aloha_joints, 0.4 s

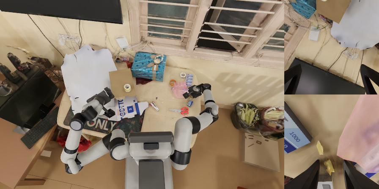R joints -36 43 -32 -55 -43 -33 -62, 492 -388 13, 3 1 -100, 89 45 3, 35. L joints 41 73 126 -140 30 -35 -92, 280 254 468, 77 2 -63, -35 85 -40, 89. Camera -153 21 1267, 47 2 -88, -1 -100 -2
[0.721, 1.274, 2.194, -2.441, 0.521, -0.610, -1.604, 0.99, -0.636, 0.750, -0.556, -0.960, -0.756, -0.569, -1.086, 0.39]

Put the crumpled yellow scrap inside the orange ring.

[0.721, 1.274, 2.194, -2.441, 0.521, -0.610, -1.604, 0.99, -0.634, 0.757, -0.560, -0.965, -0.752, -0.566, -1.077, 0.00]
